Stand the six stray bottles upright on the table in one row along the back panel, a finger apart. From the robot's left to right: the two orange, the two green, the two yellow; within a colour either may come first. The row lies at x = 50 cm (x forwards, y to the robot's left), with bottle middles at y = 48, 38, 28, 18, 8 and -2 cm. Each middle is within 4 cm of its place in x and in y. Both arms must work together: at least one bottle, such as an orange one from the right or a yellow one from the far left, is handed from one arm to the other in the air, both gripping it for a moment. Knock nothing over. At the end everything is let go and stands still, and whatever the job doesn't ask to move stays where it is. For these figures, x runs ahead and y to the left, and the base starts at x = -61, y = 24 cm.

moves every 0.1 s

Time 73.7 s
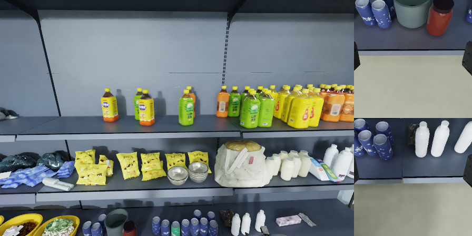C517 R603703397497567574600501503094e611661261 L390713378497567574600500503094e390664240 E500517

R500493500e500493500 L500493500e500493500
R497487500e498486500 L501489498e500486499
R496483500e498482500 L501485498e500482499
R497482500e498482500 L500484499e501482499
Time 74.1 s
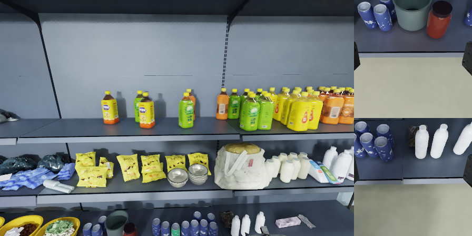C517 R604704397497567574600501504094e612662261 L391713377497567574600500504094e391665239 E500517

R498482500e498482500 L500484499e501482499
R498483500e499482500 L501484498e500482499
R498483500e499482500 L501484498e500482499
R498482500e499482500 L500484499e500482499
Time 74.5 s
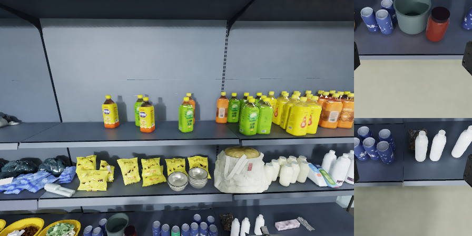C517 R606705394496567574600501504094e616663259 L393714373496567574600500505094e395666235 E500517

R498482500e499482500 L501484499e500482500
R498483500e498482500 L501484499e500482499
R498483500e498482500 L500484499e501482499
R498482500e499482500 L500484499e501482499
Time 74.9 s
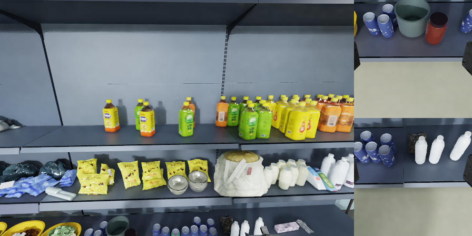C517 R604704396497567574600501503094e612662260 L391713378498567574600500503094e391665240 E500517

R498482499e499482500 L501484499e500482499
R498483500e498482500 L501484499e500482499
R498483500e498482500 L500484499e500482499
R497482500e499482500 L500484499e500482499
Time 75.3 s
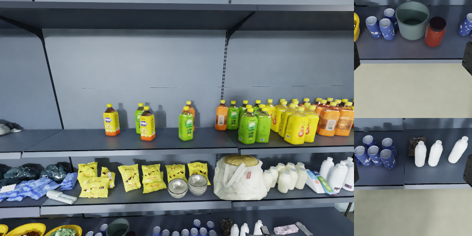C516 R604702398497567574600501503094e612661262 L390712378497567574600500504094e391663240 E500517

R498482500e499482500 L501484498e500482499
R498483500e499482500 L501483498e500482499
R498483500e499482500 L500483499e500482499
R498482500e498482500 L500484499e501482500
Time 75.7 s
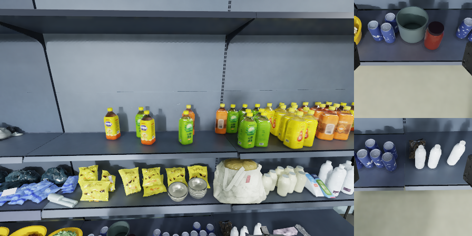C516 R604705398497567574600501503094e612663262 L391714378497567574600500503094e391666240 E500517

R498482500e498482500 L500484499e501482499
R498483500e499482500 L501484499e500482499
R498483500e499482500 L501484499e500482499
R497483500e499482500 L500484499e500482499
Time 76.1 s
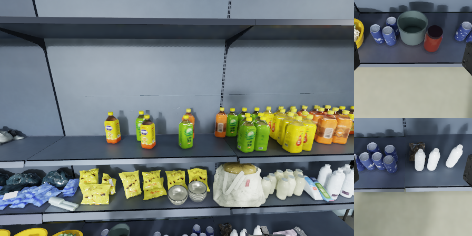C517 R599703397497567574600501503094e608662261 L386713377497567574600500503094e387664240 E500517

R497482500e498482500 L500484499e500482499
R498482499e498482500 L501484498e500482499
R498483499e499482499 L501484498e500482499
R498483500e499482500 L500484499e500482499
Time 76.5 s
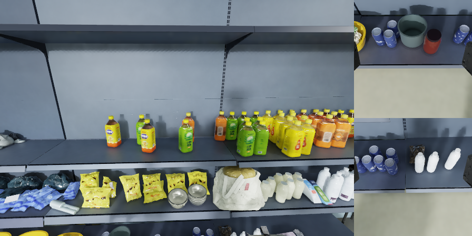C517 R603706397496567574600501504094e612664261 L390715376497567574600500504094e391667238 E500517

R498482500e499482500 L500484499e501482500
R498482500e499482500 L501484499e501482499
R498483500e498482500 L501484499e500482499
R498483500e498482500 L501484499e500482499
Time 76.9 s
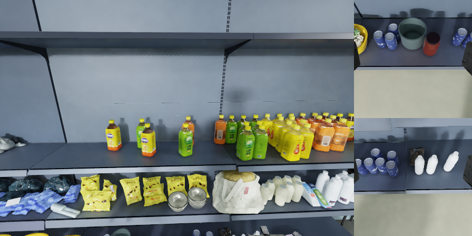C517 R603705391497567574600501503094e611663255 L390714372498567574600500503094e389666235 E500517

R498482500e499482500 L501484498e500482499
R498482500e499482500 L500484498e500482499
R498483500e499482500 L500484499e501482499
R498483500e498482500 L501484499e501482500
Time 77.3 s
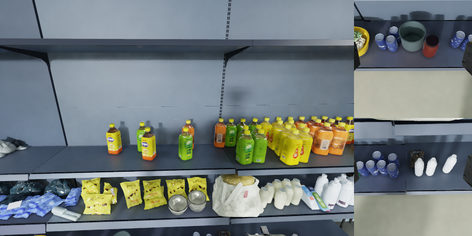C517 R605705395497567574600501503094e613664259 L392715375497567574600500503094e392666238 E500517

R497482500e498482500 L501484499e500482499
R497482500e499482500 L500484499e500482499
R498482500e499482500 L500483499e500482499
R498483500e499482500 L501483499e500482499
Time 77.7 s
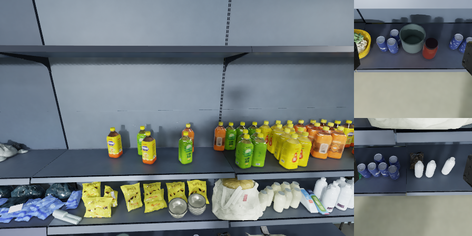C517 R603706398497567574600501503094e611664262 L390716379497567574600500503094e390667241 E500517

R498483500e498482500 L501484499e500482499
R498482500e498482500 L500484498e500482499
R497482500e499482500 L500484498e501482499
R498483500e499482500 L501484499e501482499
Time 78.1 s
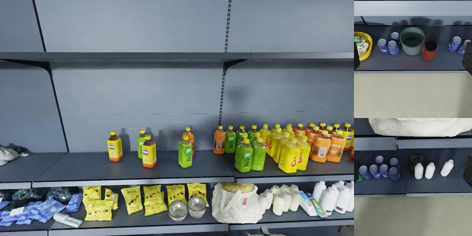C516 R600705396497567574600501502094e608664260 L387715378498567574600500503094e386666240 E500517

R498483500e499482500 L501484499e500482500
R498482500e499482500 L500484499e500482499
R498482500e498482500 L500484499e500482499
R498482500e498482500 L501484499e500482499
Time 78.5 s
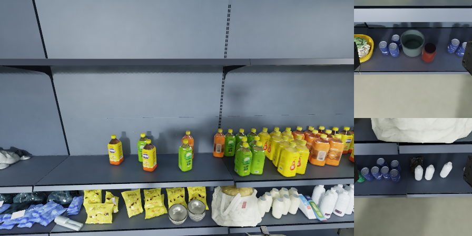C518 R603707396498567574600501502094e610666260 L390717379498567574600500502094e389668241 E500517

R498483500e499482500 L501484499e500482499
R498483499e499482499 L500484498e501482499
R498486499e498486500 L500487499e501486499
R498493500e499493500 L501494499e500493499
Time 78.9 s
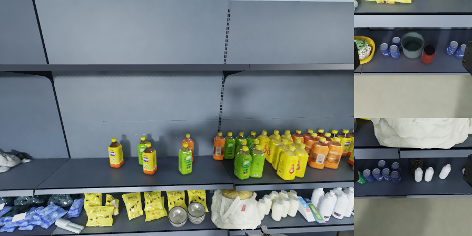C517 R601704397498567574600501502094e608663262 L388714381498567574600500502094e387666243 E500517

R498499500e499496500 Le500496499
Re498497500 L500502498e500496499
R498500500e498497499 L500502498e501496499
R497500500e498497500 Le501496499
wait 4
R495496500500498499471 L502495502500501500472
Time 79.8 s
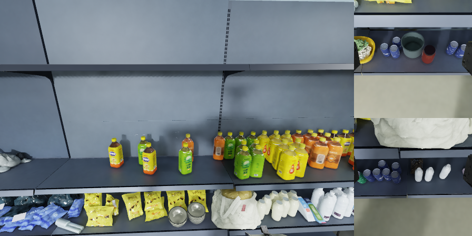C517 R601704397497567574600501502086e608663262 L388714380498567574600500502085e386666243 E500517

R490492500501496498471 L503490503500502499472
R479483499502494499488 L506478506500504499489
R469476498502493500500 L509468509500507500500
R459469497502492500500 L512456512500510500500
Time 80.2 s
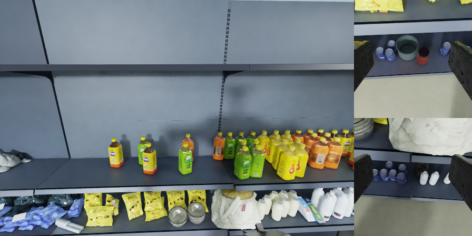C517 R591697396492566575599499511067e607664262 L392704383505567574600499494068e380665248 E500517

R451463498503490500500 L514449514500511500500
R448461498503489501500 L515444516500510501500
R449460497503489501500 L516443516500510501500
R449460497503489501500 L517442517500509500500
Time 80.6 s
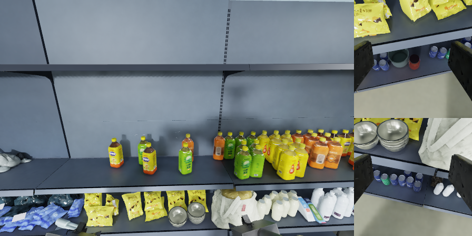C517 R570681395479562575596500527066e602663266 L398681389515568572598499479067e369659263 E500517

R448460498503490501500 L517441517500507500500
R448460498503490501500 L517439518500505500500
R448460498503489501500 L517438518500504500500
R448459498504489502500 L517437518500503500500
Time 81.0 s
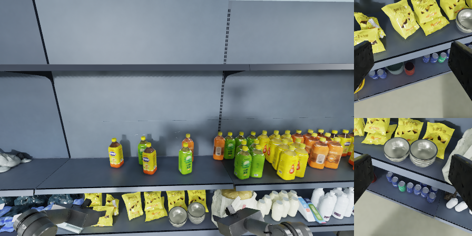C517 R548665394467559574591500541066e596661275 L405656396520569570596500472067e367651284 E500517

R448459498504489502500 L517437518
R449460497503489502500 L518437518
R449459497503489502500 L518438517
R448459498503489502500 L517438517500498500500
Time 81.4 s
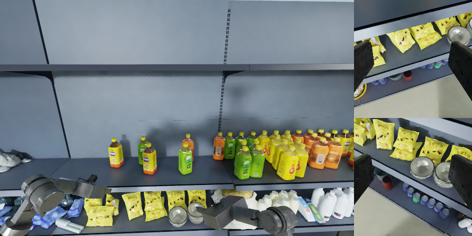C517 R527648393453554570583500555066e588656285 L412631403520569570596500472067e372637305 E500517

R448459498503489502500 L517437518500496500500
R448459497503489502500 L518438518500495500500
R448459497502489502500 L517439517500494500500
R448459497502490502500 L515448514501495500500
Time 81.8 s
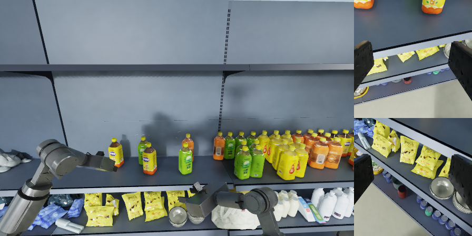C517 R505632392441550563574500568066e578648296 L419607410515569571598500479067e381619323 E500517

R448458497503490502500 L513456511501496500500
R448459496503489502500 L508471507
R448459496502489503500e485471529 L505482504500499500500
R448459497502489503500e486468529 L503490503e510492505
